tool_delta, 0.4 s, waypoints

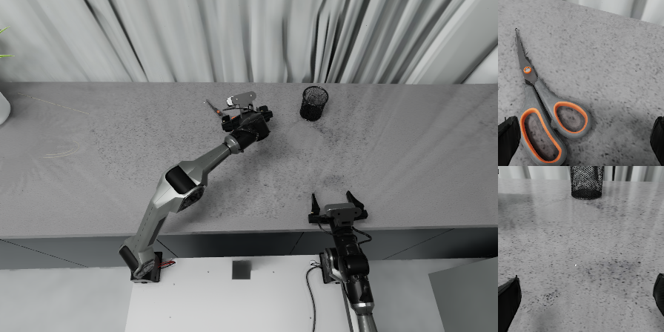R 252 839 331, -7 24 97, 100 -3 8, 100. L -23 815 625, -21 63 75, 95 -4 30, 100. Camera 887, 0 89 46, 100 0 0

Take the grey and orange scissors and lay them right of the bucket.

L480470550511496500500
